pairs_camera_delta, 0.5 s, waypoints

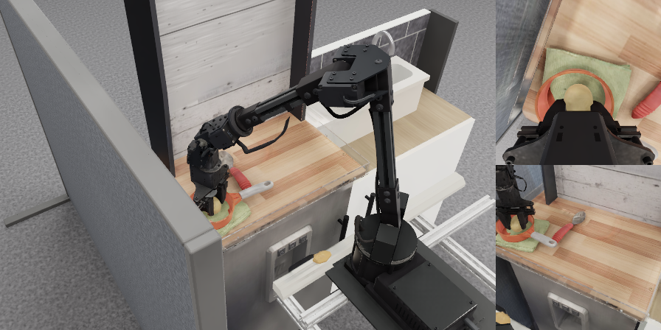R -62 68 888, -1 72 70, 51 -60 62, 29. Camera 701, 0 -73 -69

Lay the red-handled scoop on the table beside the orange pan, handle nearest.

position x=+0 y=+0 z=-1 rotation rx=-0.2 ry=-0.1 rz=-0.1 grip=+14
